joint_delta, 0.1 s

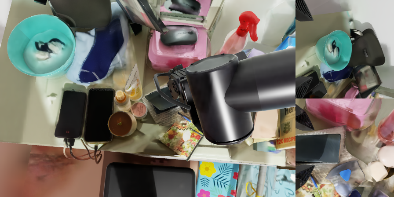R joints 62 -159 -63 -126 120 -60 -22, 367 -43 67, 15 5 -99, -88 -44 -15, 70. L joints 26 25 76 -151 8 73 -86, 268 447 227, 76 -30 -58, -38 -93 0, 103. Camera 177 30 731, 24 2 -97, 9 -100 0

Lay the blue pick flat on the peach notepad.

R535501434541352417612501
